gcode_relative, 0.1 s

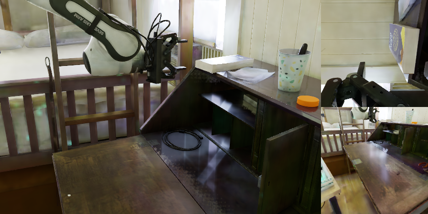R 796 126 320, 99 -12 -2, -2 -1 -100, 88. Camera 93 -718 543, 54 76 -35, 82 -58 0

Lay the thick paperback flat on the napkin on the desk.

G91 G1 X0.0 Y0.0 Z0.0 A0.0 B0.0 C0.0 S87.7
